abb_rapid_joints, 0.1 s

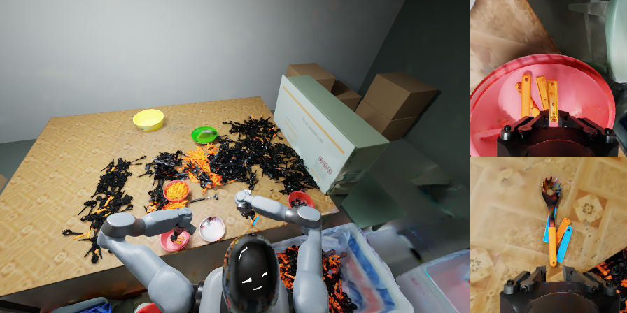R joints 19 74 -69 77 158 -16 84, 518 -55 86, 11 -22 -97, -17 -97 19, 24. L joints -39 -31 107 -101 3 29 64, 355 422 37, -9 34 -94, -94 27 19, 13. Camera -109 45 1310, 70 2 -71, 7 -100 3
T_ROB_R: MoveAbsJ [19.4,74.3,-68.9,77.2,157.8,-15.5,84.2], vmax, fine, tool0;
T_ROB_R: g_MoveTo 24.1;
T_ROB_L: MoveAbsJ [-38.9,-31.1,107.4,-101.0,3.4,28.9,63.8], vmax, fine, tool0;
T_ROB_L: g_MoveTo 12.9;

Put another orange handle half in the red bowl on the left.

T_ROB_R: MoveAbsJ [18.7,74.4,-69.5,76.4,156.6,-16.6,82.7], vmax, fine, tool0;
T_ROB_R: g_MoveTo 24.4;
T_ROB_L: MoveAbsJ [-38.9,-31.1,107.4,-101.0,3.4,28.8,63.7], vmax, fine, tool0;
T_ROB_L: g_MoveTo 26.3;
